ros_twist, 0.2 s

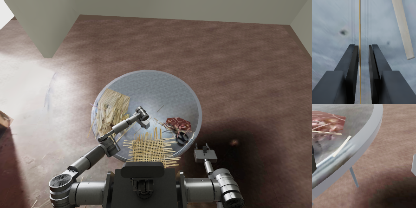R 369 -427 65, 92 -1 -40, -3 -100 -2, 80. L 566 57 12, 3 -2 -100, -67 -74 0, 8. Camera -93 -40 1353, 56 -2 -83, -2 -100 1

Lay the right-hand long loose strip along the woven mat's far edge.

right_twist: {linear: {x: 0.000, y: 0.000, z: 0.000}, angular: {x: 0.00, y: 0.00, z: 0.00}}
right_gripper: {position: 0.080}
left_twist: {linear: {x: 0.001, y: 0.002, z: 0.005}, angular: {x: 0.00, y: 0.01, z: 0.00}}
left_gripper: {position: 0.000}
